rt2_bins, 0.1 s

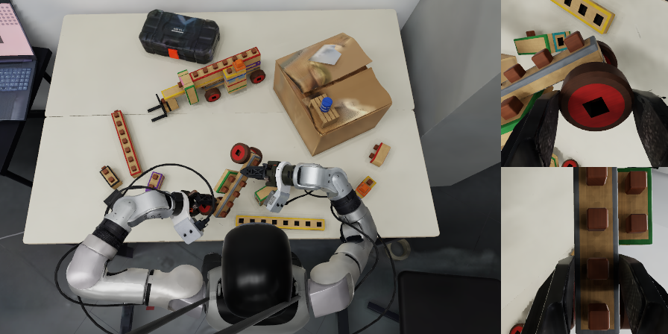R 287 12 181, 23 84 -49, -13 53 84, 31. L 212 123 146, 13 -53 -84, -32 78 -54, 51. Camera 14 3 1034, 32 0 -95, -2 -100 -1

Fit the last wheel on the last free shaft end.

0 127 130 132 133 128 129 255 128 128 127 127 129 128 221
